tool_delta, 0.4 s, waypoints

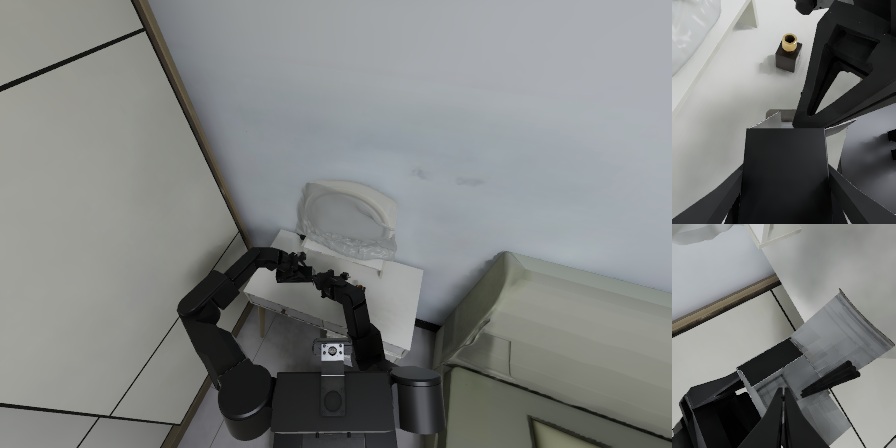R -94 1006 536, -66 45 60, 5 82 -57, 1. L -137 1003 552, 70 71 1, 3 -2 -100, 50. Camera 1206, 0 78 63, 100 1 0

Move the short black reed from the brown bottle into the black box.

R498498501500499500515 L500501500500500500497
